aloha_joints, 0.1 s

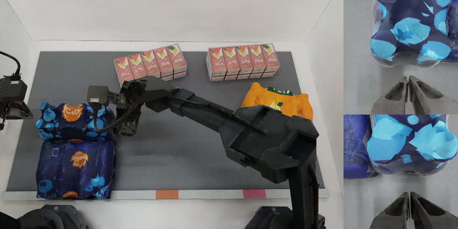R joints 47 31 -3 22 45 -55, 315 139 142, -1 42 -91, 100 0 0, 0. L joints 32 13 21 -23 70 132, 317 404 157, 0 -42 -91, -100 -1 0, 0. Camera 5 -2 852, 42 -1 -91, 0 -100 1
[0.551, 0.234, 0.373, -0.403, 1.227, 2.296, 0.00, 0.813, 0.537, -0.045, 0.381, 0.793, -0.968, 0.00]

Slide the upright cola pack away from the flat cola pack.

[0.545, 0.308, 0.417, -0.422, 1.123, 2.338, 0.00, 0.823, 0.606, -0.043, 0.407, 0.724, -0.991, 0.00]
